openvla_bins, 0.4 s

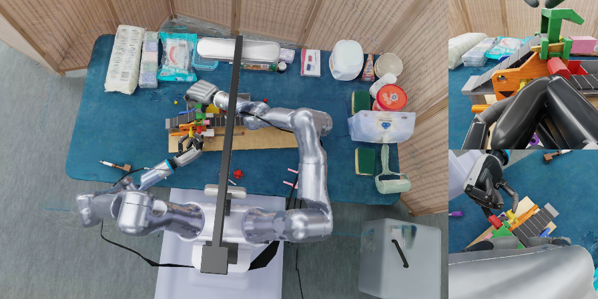R -111 -151 1196, -37 60 71, -76 -63 14, 12, tips -10 102 112, -23 122 132, -28 81 85, -45 82 78, -63 85 73. L -133 -59 1272, -3 -84 54, 100 -3 2, 15, tips -6 94 115, 14 115 144, 16 84 79, 34 89 74, 51 87 66. Camera 1304, 0 -29 -96

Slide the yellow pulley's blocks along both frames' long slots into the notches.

141 130 104 129 132 123 27 128 128 128 128 128 128 128 128 128 128 128 128 128 128 128 128 129 127 127 128 128 87 129 127 131 128 131 129 128 128 128 128 128 128 128 128 128
